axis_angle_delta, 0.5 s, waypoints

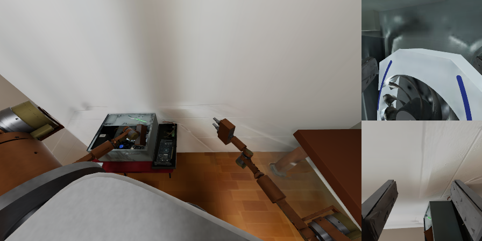R 705 40 277, 64 76 -10, -4 -10 -99, 44. L 529 536 54, 42 -4 -91, -85 -36 -38, 78. Base. Head 23 49. Camera 114 22 919, 60 28 -75, 38 -92 -4

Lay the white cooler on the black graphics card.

right position: 0.0 0.0 0.0; rotation: -0.77 -0.09 0.63 0.1; gripper: 4.4
left position: -4.7 1.3 12.4; rotation: 0.03 0.03 1.00 14.6; gripper: 3.7
base: 0.0 0.0 0.0
head: 0.0 -0.1
